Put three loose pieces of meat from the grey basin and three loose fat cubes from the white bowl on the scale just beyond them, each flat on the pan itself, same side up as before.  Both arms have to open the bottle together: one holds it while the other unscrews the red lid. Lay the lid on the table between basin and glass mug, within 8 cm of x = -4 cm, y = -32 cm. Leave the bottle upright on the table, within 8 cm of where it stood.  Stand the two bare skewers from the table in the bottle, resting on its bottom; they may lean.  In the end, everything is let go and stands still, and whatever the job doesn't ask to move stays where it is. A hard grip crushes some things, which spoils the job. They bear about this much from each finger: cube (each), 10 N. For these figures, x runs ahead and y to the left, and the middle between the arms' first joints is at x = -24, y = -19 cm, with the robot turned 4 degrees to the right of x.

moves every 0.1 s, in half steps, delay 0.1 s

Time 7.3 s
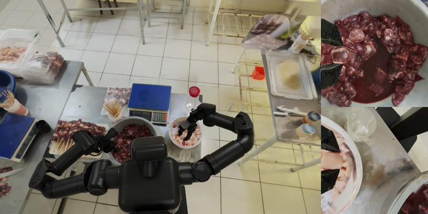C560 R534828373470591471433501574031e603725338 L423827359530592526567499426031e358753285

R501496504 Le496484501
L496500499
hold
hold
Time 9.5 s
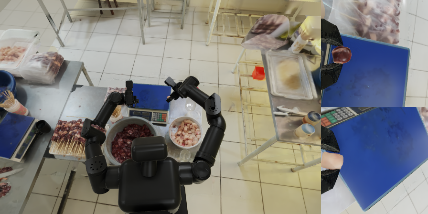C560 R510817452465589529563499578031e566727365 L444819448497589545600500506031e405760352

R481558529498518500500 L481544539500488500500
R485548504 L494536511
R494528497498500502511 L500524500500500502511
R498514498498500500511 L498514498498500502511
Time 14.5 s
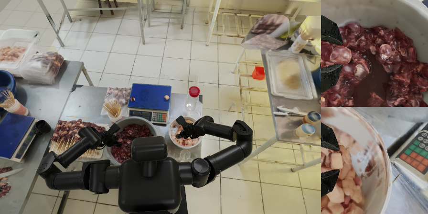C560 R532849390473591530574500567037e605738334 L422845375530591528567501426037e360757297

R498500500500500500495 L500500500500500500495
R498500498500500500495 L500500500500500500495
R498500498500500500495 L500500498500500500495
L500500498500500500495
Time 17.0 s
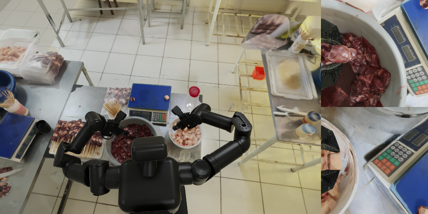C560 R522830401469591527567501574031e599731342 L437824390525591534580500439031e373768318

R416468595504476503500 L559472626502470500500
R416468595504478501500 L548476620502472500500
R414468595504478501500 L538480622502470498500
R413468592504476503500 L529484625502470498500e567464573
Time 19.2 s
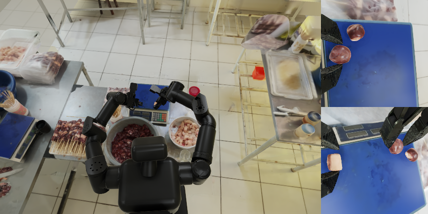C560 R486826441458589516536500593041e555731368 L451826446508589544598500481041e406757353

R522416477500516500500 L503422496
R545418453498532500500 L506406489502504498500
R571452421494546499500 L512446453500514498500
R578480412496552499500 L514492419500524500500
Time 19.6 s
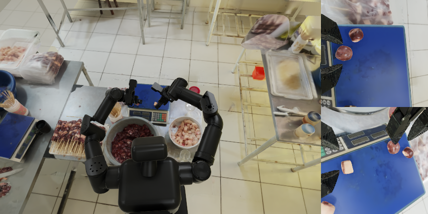C560 R492814434463590522551501586041e565724365 L452812442509589544598500478041e403755353

R556500435494532501500 L507516436498516502500
R559508431494534501500 L503516436498516500500
R574506413494552499500 L503514413498524500500
R593512388490560498500 L488524396498530502500e428512449
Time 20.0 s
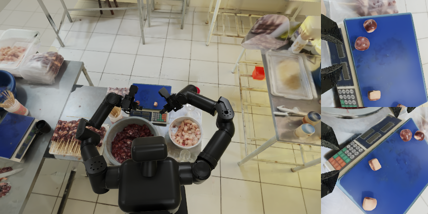C560 R504812419472591530575502566041e582726357 L453814428515590541594500465041e395759347

R594512391490560498500 L481524397498530502500e424502446
R591514386490560498500 L465522400500530502500
R591514386490558496500 L461524400498530502500
R589512384490558498500 L447520408498528502500
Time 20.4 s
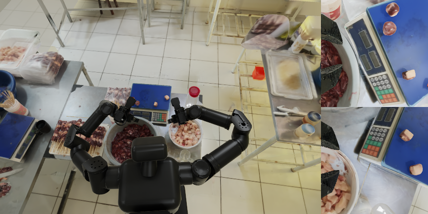C560 R522814399488593534597503526041e601730340 L449818407523591536584500445041e381760336

R589512386492560499500 L442520413498528502500e424468426
R589518386490560498500 L434524426500526502500e422454421
R587524385490560498500 L431532431499526504500
R571546421492544499500 L466548460498516502500
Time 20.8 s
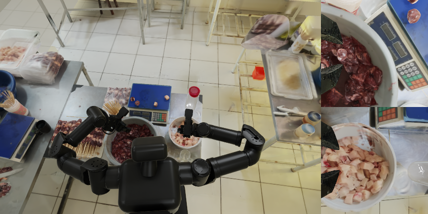C560 R541816378504595532598502482041e612732322 L436823391529591530571500430041e368756322

R549568452494528499500 L498560487498506500500
R526546478496514499500 L513542496
R507518483 L507516495
hold
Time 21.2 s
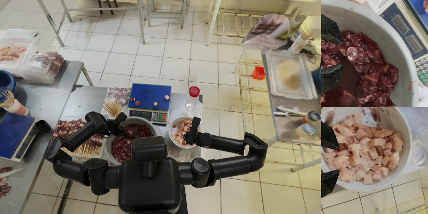C560 R549825369510596528594500465041e614733314 L434832388530591527568500426041e365756317

hold
hold
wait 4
R501518504 L505516505
R502536511 L510532510
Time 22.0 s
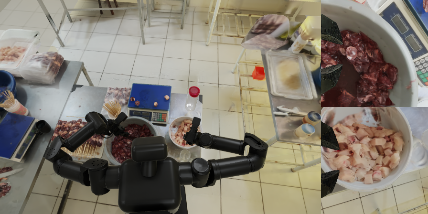C560 R549826369510596528594500465041e614734314 L435832389530591528568500426041e366756317

R507560516 L520556512
R507574519 L526570517
R508566514498500498495 L525564510498502500495
R505552509498500498495 L517552505498502502495
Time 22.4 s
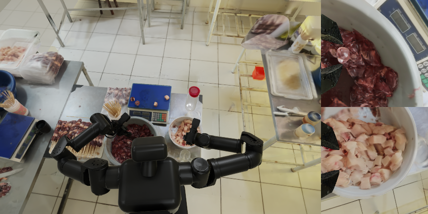C560 R550837373510596528594501465041e613737318 L438842393530591528567500426040e369761320

R503528507498500500495 L508528501498500502495
R502510502500500500495 L505510497498500500495
R500500502500500500495 L498502500500500500495
R500500502500500500495 L498500500500500500495
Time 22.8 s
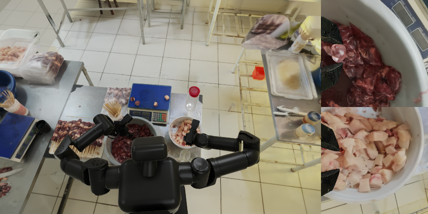C560 R551842373510596527594500465035e611738321 L440847393530591527567500426034e371764321

R500500502500500500495 L498502498500500500495
R499500504500500500495
R499500504500500500495
R500500502502500500495
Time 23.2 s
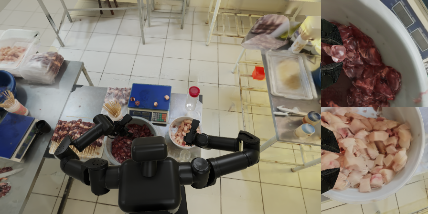C560 R550842373510596527594500465030e611738321 L440847393530591528567500426031e371764321

R500498502502500500495
hold
hold
hold
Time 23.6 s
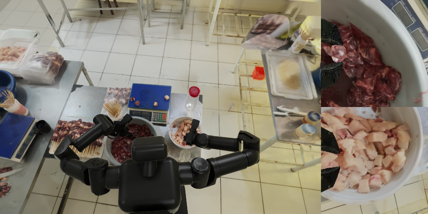C560 R550842374510596527594500465026e611738321 L440847393530591528567500426031e371763321

R502472498 L500472500
R500446500 L500444500
R498418510 L498414512
R500404510 L498402514
R500436512 L500434514
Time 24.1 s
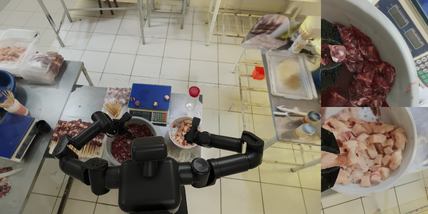C560 R550831372510596525594499465026e613735318 L440837391530592526567499426031e370761322

R500474514 L500472514
R499496504 L499496504
L500496502
L500496502
L500496502
L500496502
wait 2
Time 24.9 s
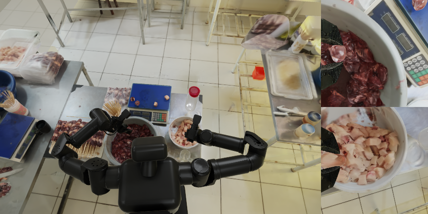C560 R550826373510596527594500465026e614733316 L440831393530591527567500426031e370759324

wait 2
R489498518500496500500 L521484522500504500500
R477496537500490500500 L543466542500508500500
R452490575502480500500 L564452564503512496500
R436488600504474501500 L567450573503514496500e546464575
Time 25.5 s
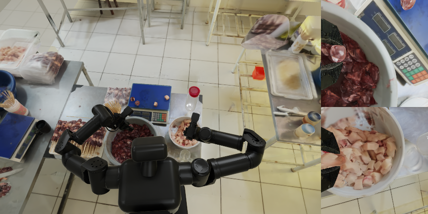C560 R547825378509596527595500470026e612733321 L445826398531591526564500423031e375758330

R422484618504470499500 L564454578502514498500e549450578
R420482622504468499500 L560458586504514501500
R415480625504468501500 L558466589504514499500
R419482624504470501500 L555474591502514498500
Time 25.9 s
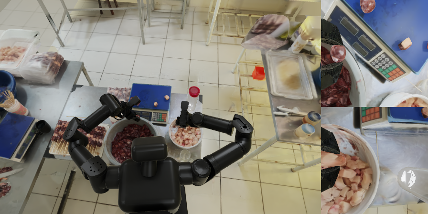C560 R533823400503595530600500491026e600733340 L458818414536590524556499417031e385750344

R417482624504470501500 L546486595502514500500
R418482622504470499500 L544492599502514500500
R417480624504470499500 L534508597502514500500
R418482622504470499500 L526520596502512500500
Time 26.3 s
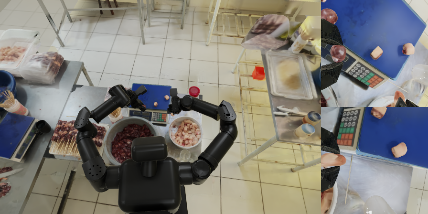C560 R517820424495595532599501513026e582730357 L469815433540589521547500412031e399743355

R433508604504474499500 L510544559500506500500
R443534583502480498500 L502560525
R471548540500490498500 L497556504
R488548508 L501542494
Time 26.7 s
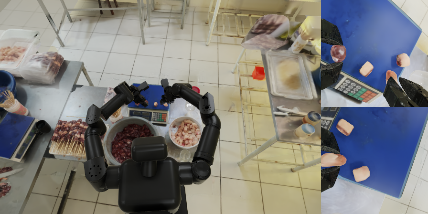C560 R504822444489594533596501529026e560729367 L471822444541589520543500410031e411743359

R501534494498500500511 L501520496500502502511
R503518496498500500511 L500512498500500502511
R500506498498500500509 L502504498500500500509
R500506498
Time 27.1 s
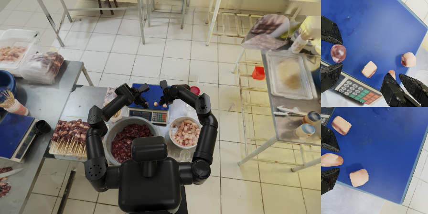C560 R504826445489594533595501530034e557731368 L471826444541589520543500410039e412745359

R501506496
R501506496
R501504496
hold
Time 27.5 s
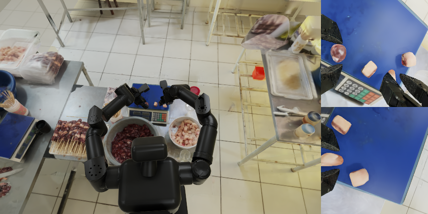C560 R504827444489594532595500530036e556731368 L471826443541589520543500410041e411745359

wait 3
R500470500 L500468500
R500438500 L500434500
R520402501518502503500 L503394492513522506500
R541386497533504508500 L503376480524542514500
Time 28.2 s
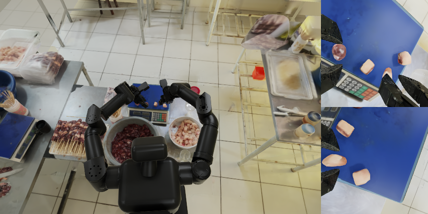C560 R504820443490594533595500530036e560729366 L471818442541589519540501409041e409741359

R581428478547506512540 L505388460536566525540
R570466482537506509540 L503438472525546519540
R589498455539506511540 L503452460527554521540e455472480
R606512462551508513532 L503440450538578529527e442468472
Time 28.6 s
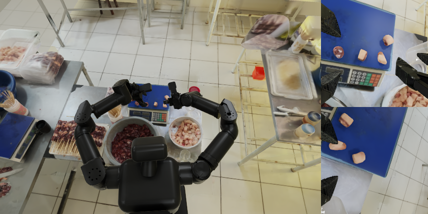C560 R516806442486579560596497526068e587728353 L472800437537590523503523403072e398730356

R632554440544512514520 L509428437542590530515
R632570440539512511512 L505436438539592531507
R632574440537510510500 L500440439539592533500
R633578460537510510500 L500444441535592534500
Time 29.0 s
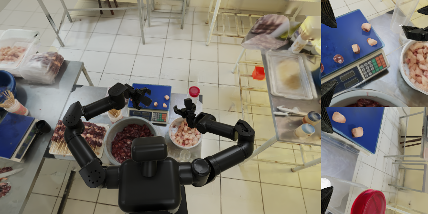C560 R539811435484550585598498520094e606738332 L475787425534590527440542432094e388723351

R636588475535512508500 L500448441530594536500e493476491
R594578506522510504500 L499448447530594536500e506480501
R546568528508504499500 L505448450529592533500
R507524530506500501500 L507444448531592534500
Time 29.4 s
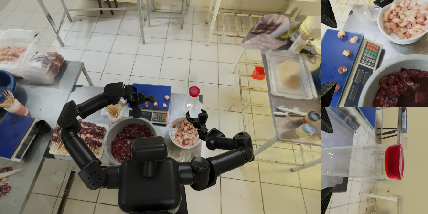C560 R561824434488530595599500513095e607747325 L475778411528593525405530499094e387717349

R500508510 L507440448531594532500
L507438448531594532500e540468515
R500496502 L509438449531592532500e544476518
R500496502 L513450458524574523500
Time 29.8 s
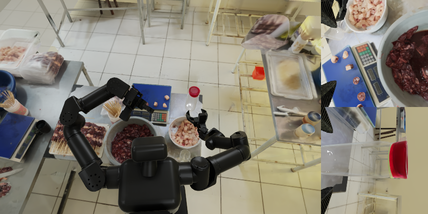C560 R562827436488528595599500513095e605750328 L475767400523593527424500565094e394709351

L509460469517556517500
L507478485509528508500
L507492495504506501500
hold
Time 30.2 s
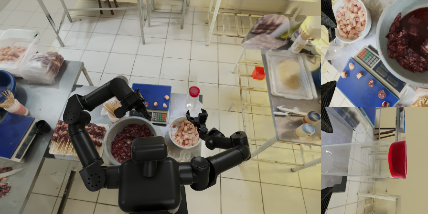C560 R562826437488528595599500513095e605750328 L477761394523593529450486585094e399707353

hold
hold
hold
R496504522
R492510543
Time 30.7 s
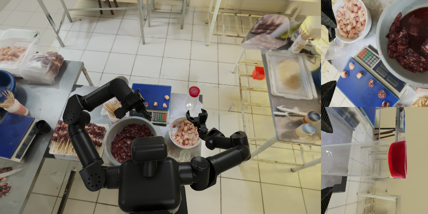C560 R562827437488528595599500513095e604751329 L477761394523593530449485585094e399707353

R490514559
R488514567
R488514567
R487514563
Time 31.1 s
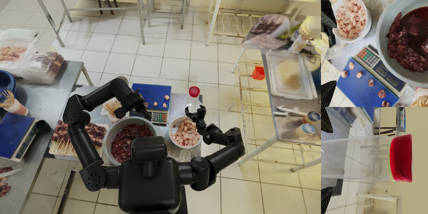C560 R561830449488528595599500513095e599754335 L477761394523593530449485585094e399707353

R488514559
R488516555
R491516549
R492516545
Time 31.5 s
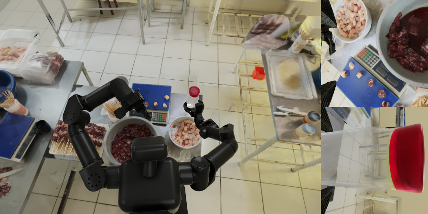C560 R559832460488528595599500513095e592758341 L477761394523593530449485585094e399707353

R496510526500500500460
R496504510500500500460
R500504502500500500460
R500504500500500500460
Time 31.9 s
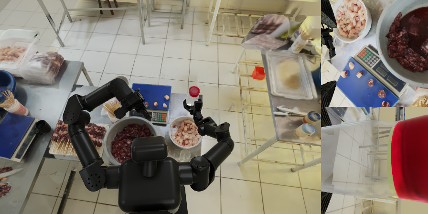C560 R558833465487527595599500513090e587761343 L477761394523593530449485585094e399707353

R500504498500500500460
R500504498498500500460
R500504498
hold
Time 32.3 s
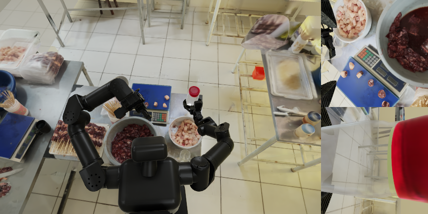C560 R558833465488527595599500513090e587761344 L477761394523593530449485585094e399707353

hold
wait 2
R500474498
R500446498
R503406505
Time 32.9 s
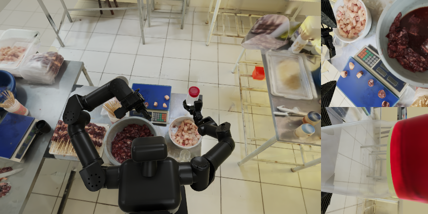C560 R557833464488530595599500513090e589759343 L477761394523593530449485585094e399707353

R505374515508502501490
R505406517508502501490
R502450514506500501490
R501480508
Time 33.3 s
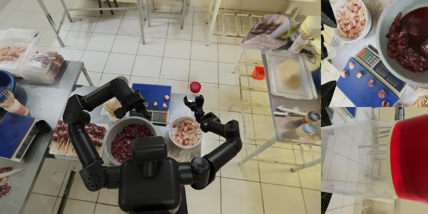C560 R558819464488529595599500513090e596750341 L477761394523593530449485585094e399707353

R501480508
R501480508
R501480508
R501484506
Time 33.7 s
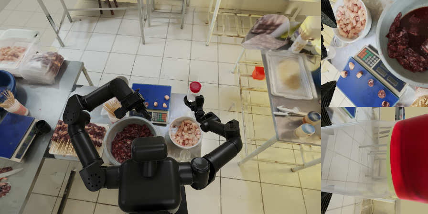C560 R558818464488529595599500513090e596749341 L477761394523593530449485585094e399707353

R499490506
R499494504
R500496502
hold
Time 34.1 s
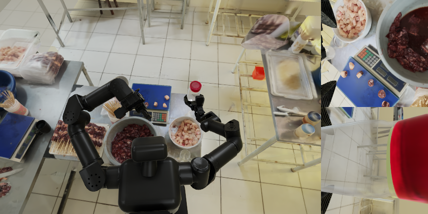C560 R558817465488528595599500513090e596749341 L477761394523593530449485585094e399707353

hold
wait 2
R480474486502492498490
R460448473503484496490
R431436451503472492490
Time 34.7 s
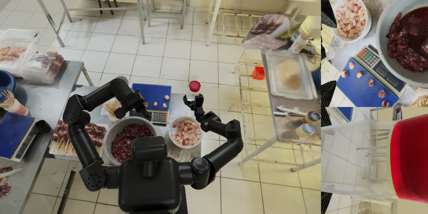C560 R554813463484527595599499517090e598747340 L477761394523593530449485585094e399707353

R411430438506464489490
R397442427506458489490
R395450425506456487490
R394476423504456487490
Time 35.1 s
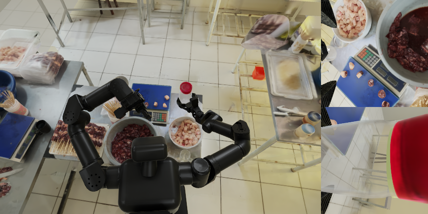C560 R535801450461525588590490543090e604740335 L477761394523593530449485585094e399707353

R390490422504456487490
R386504419504454487490
R384508419506454487490
R382514420505456485490
